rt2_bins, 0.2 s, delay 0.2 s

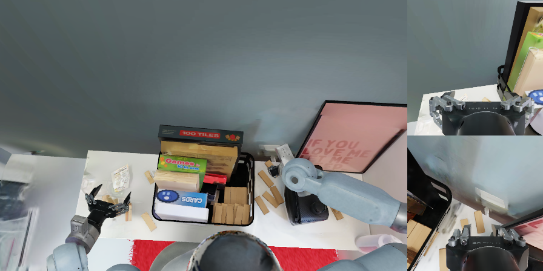R 415 -232 134, 36 -1 -93, 39 -91 16, 45. L 305 339 221, 80 -21 -56, -24 -97 1, 104. Camera 73 39 1284, 37 1 -93, 1 -100 0

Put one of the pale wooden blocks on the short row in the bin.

0 128 128 120 125 129 138 147 128 128 128 128 128 128 0
